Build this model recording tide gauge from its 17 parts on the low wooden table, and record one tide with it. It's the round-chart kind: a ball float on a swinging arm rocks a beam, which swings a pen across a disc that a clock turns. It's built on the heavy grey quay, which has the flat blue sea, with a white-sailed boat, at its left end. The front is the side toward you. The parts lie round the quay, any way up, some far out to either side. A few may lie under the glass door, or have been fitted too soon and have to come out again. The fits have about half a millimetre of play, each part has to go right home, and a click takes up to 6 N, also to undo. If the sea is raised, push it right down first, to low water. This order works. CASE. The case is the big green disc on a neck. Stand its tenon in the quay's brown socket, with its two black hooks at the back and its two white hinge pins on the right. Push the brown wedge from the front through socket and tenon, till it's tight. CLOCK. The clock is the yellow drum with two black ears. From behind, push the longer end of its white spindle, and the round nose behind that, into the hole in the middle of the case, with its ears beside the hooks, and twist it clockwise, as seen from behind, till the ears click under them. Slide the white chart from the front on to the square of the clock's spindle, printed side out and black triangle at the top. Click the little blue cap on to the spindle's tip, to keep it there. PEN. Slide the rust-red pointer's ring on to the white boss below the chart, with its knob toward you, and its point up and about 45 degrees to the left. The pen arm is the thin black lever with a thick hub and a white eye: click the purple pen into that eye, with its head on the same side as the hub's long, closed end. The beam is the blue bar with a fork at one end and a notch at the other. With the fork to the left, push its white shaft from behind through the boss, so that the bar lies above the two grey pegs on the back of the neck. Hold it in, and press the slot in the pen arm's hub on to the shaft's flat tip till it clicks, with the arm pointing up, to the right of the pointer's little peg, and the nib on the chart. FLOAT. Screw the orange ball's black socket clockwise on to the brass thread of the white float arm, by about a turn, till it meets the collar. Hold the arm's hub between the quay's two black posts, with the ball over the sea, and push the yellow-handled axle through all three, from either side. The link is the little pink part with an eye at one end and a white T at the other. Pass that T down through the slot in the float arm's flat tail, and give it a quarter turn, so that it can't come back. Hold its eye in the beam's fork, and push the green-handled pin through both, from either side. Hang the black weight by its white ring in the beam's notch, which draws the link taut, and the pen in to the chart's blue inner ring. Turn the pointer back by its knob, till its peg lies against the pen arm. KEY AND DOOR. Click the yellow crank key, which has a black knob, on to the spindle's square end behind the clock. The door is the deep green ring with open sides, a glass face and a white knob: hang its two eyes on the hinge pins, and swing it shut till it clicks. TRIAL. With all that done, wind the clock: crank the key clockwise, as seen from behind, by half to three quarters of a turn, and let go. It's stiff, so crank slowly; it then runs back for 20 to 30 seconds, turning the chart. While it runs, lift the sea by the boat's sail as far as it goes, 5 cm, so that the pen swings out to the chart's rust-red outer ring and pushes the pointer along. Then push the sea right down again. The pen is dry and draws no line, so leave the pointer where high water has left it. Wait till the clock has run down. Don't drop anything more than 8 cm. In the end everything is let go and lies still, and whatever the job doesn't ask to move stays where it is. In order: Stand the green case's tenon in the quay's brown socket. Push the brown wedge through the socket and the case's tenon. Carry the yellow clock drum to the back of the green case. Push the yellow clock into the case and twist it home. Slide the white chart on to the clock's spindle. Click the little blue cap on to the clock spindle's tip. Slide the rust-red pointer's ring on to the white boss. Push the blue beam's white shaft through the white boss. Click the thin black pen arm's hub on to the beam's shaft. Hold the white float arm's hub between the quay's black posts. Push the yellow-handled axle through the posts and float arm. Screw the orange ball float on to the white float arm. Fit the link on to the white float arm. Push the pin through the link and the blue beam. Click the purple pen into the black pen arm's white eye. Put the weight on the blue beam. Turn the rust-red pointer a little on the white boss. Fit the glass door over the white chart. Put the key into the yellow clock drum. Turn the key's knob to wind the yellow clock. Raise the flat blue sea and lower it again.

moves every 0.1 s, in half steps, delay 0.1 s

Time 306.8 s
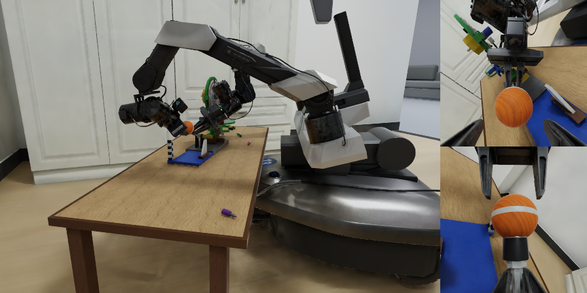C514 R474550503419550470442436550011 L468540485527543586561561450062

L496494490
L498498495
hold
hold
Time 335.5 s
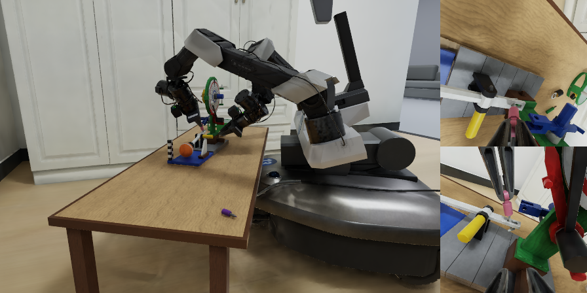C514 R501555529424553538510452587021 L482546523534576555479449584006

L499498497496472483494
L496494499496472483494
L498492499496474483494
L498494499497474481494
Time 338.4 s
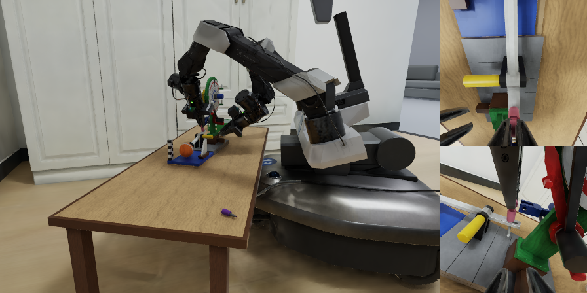C514 R501555529425553539513454588021 L483547526516586549405500532006

R526486532489530506500 L497502501499500502514
R523484533488532508500 L500502500499500502507
R523488535489532506500
R524492537490532504500
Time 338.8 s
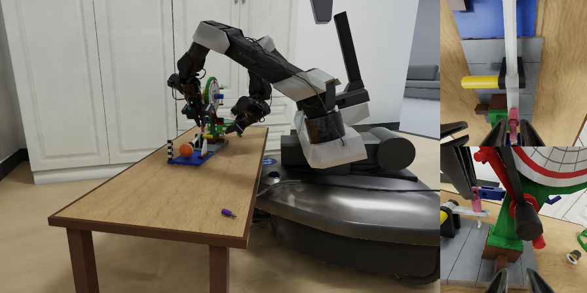C514 R507555537433554551535464586021 L482548526516586548405500532014

R523498539490532504500 L497480490
R524502542490532503500 L496464479
R526506547490532503500 L494466483
R526508549490532503500 L491480490
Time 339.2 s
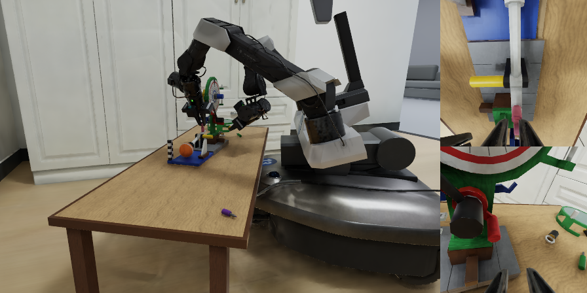C514 R512554545443556560557474578021 L483545525516586548405500532013

R526510553488534504500 L495494496
R525508555488534504500
R524510559490534504500
R523510561489536506500
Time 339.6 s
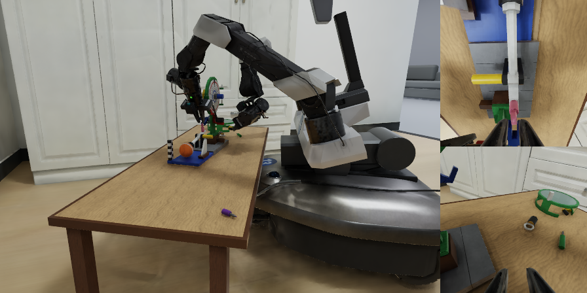C514 R517556554456560566575484564021 L482543524515586548405499531013

R523514565487536506500
R525514568487536506500
R522512565489536506500
R518510557491530505500
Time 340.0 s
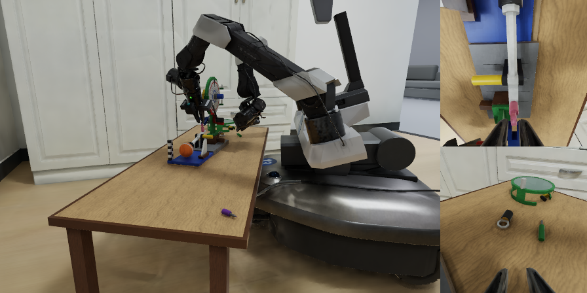C514 R522560565469565569589493546021 L482543524515586548405499531013

R514510546491524505500
R509504532495514502500
R507502526497512503500
R508504523497514503500
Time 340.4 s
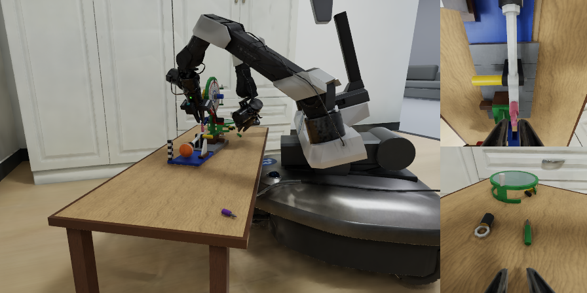C514 R525562572477568570594497534021 L482543524515586548405499531013

R508506523495514502500
R507504520496510500500
R507502520497508501500
R506502517497508501500
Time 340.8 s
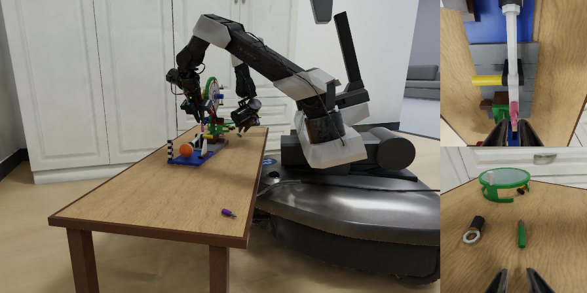C514 R526563575481570569596499527021 L482543524515586548405499531013

R506504517497510501500
R507504516497508501500
R504502510
R502498505
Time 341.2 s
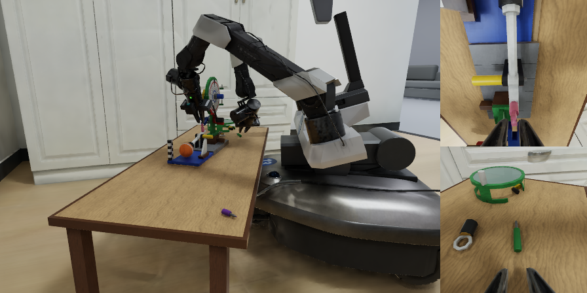C514 R527564578484570569597500523021 L482543524515586548405499531013

hold
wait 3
R497510525
R494520543
R496520554
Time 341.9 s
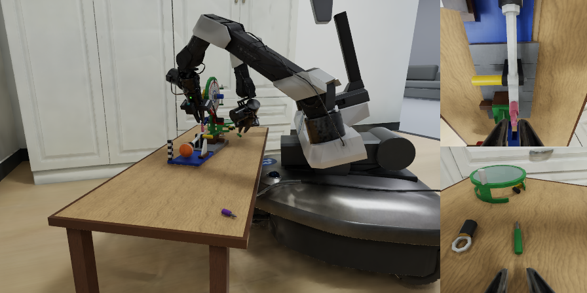C514 R526565580483571568597500524021 L482543524515586548405499531013

R499512540
R500512532
R499514525501500498500
R499516523
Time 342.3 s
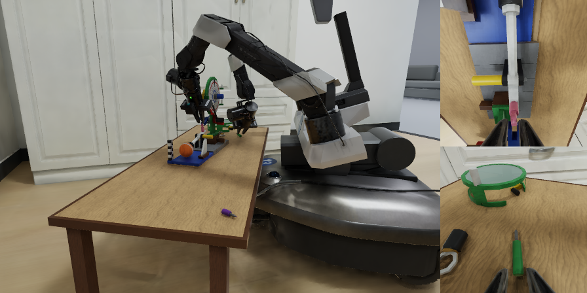C514 R525568586483571569597501523021 L482543524515586548405499531013

R500514522
R501514518
R504508512
R504510510
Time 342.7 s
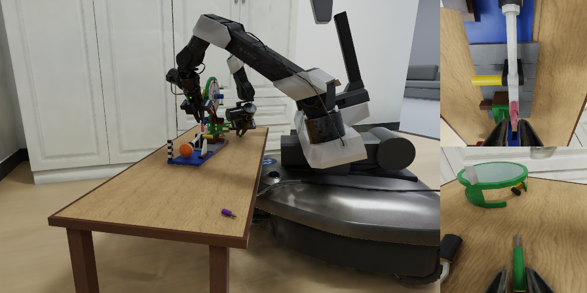C514 R524570590483571569597501523021 L482543524515586548405499531013

R503512510
R500514511
R503510510
R504506506498502499479
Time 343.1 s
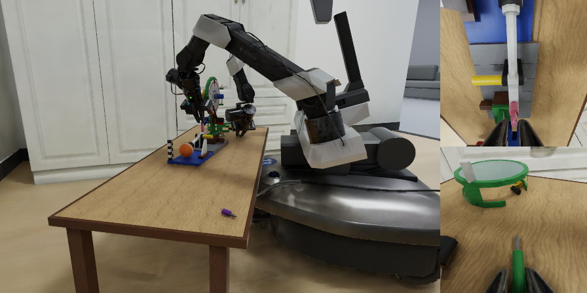C514 R524571591483571569597501523021 L482543524515586548405499531013

R503504503499500497479
R500504500498500499489
R500504500500500500490
R500504500500502500490
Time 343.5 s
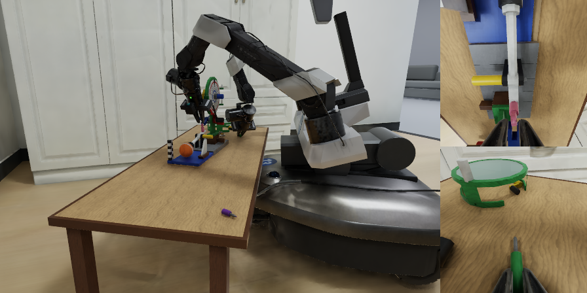C514 R524572592484571569597500523011 L482543524515586548405499531013

hold
hold
hold
hold
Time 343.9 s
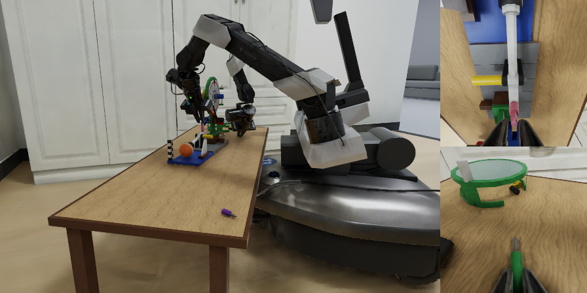C514 R524572592484571569597500523011 L482543524515586548405499532013

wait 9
R511482494500498500490 L498498495503508508500
R519462486500496500490 L494498489507516520500
R530460462498484499490 L492496482509520527500
R529466438495476502490 L491486479510520530500
R523478449497480501490 L491484486508512518500
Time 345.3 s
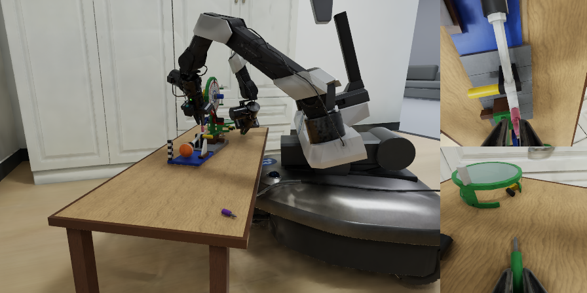C514 R529568589482572567597499526012 L481545521511586550411486543013

R510484442497474501490 L493486486506510517500
R504486431497470501490 L490492487507516525500
R503486432497472501490 L497494486505514519500
R496484429497470501490 L493490486507512520500
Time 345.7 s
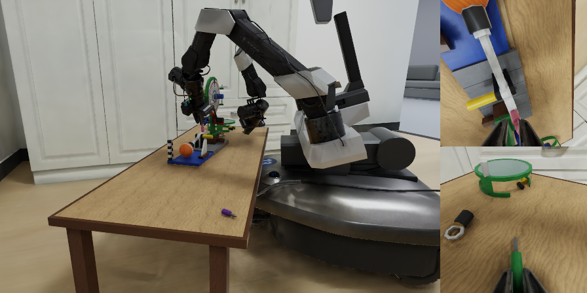C514 R532566578473573562592499540011 L481544519505584554419472551013

R488482422497466501490 L493490486508516523500
R486482428497470501490 L495492485507514520500
R482480426497470503490 L494490487508514518504
R478476425497468503490 L494490487509516521500
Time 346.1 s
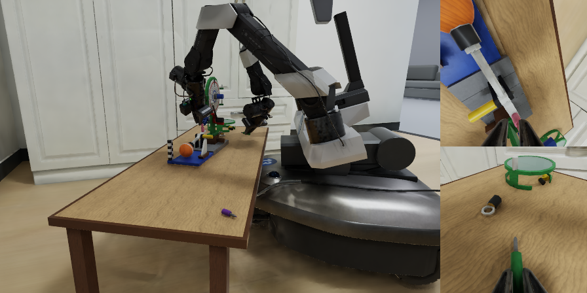C514 R530564566463574556582499557011 L480543516499582557430459558013

R479476429497472503490 L494492489507514520500
R474474429496474505490 L496492488507514520500
R471470426498472506490 L496492490509516521500
R471470428497474507490 L494494487507514520500
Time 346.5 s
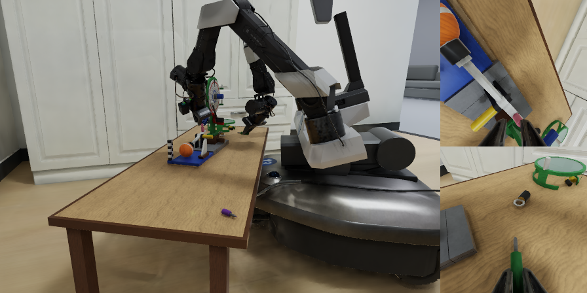C514 R526561554453575547570499571012 L479542514495578562444447563016

R468468429497474507490 L494494489507514520500
R464464429498472506490 L496494490507516520500
R463464431497474507490 L496494490507514520500
R458462432494476509490 L496496490507514520500
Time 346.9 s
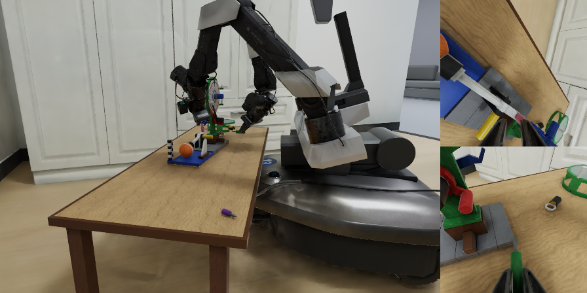C514 R520557542444574537555500583011 L478542512492574566460437566016

R455462435497476507490 L496496490506516522500
R454462438497478507490 L496496490507514520500
R445464450497482507490 L496496490509516521500
R436466460498484506490 L496498490508518523500
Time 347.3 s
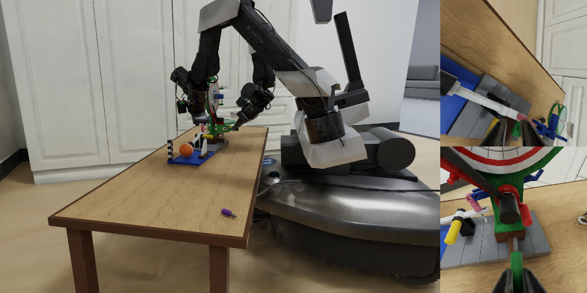C514 R512552530437572527540501592011 L478542511489570571478429567016

R440470472498488506490 L496500490505514519500
R441476487498494506490 L497502490506516522505
R441482498498496506490 L499504491509520527505
R458486503 L498506488510522528500
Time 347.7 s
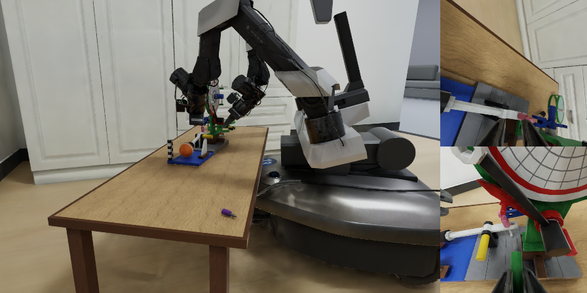C514 R502548525433571520530502595012 L477541510488563576499423564019

R481490505 L500508489509522527500
R495492502 L497508490508522529500
R498492499 L499508493510524530500
R498492499 L498510495510522528500
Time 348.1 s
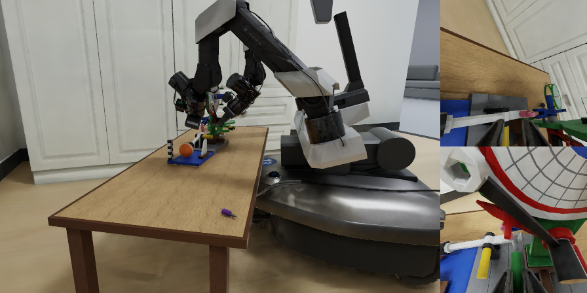C514 R498547525432571520531503595012 L477541508489555583527422556020

R500492500 L500512496509522527500
R500494500 L501512496509524527500
R500496500 L499512497509522527500
L496512499510522530500
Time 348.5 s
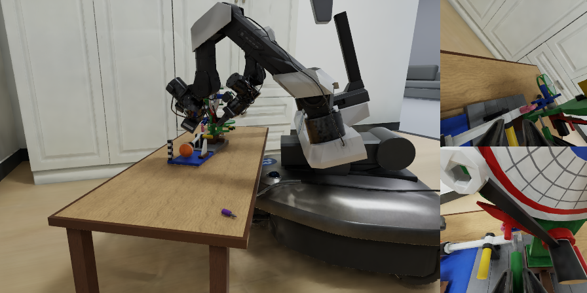C514 R498547525432570520531503595012 L477543508493547588552426543020

L496510500510522530500
L497512503510522530500
L499512504510524530500
L500514504509524527500
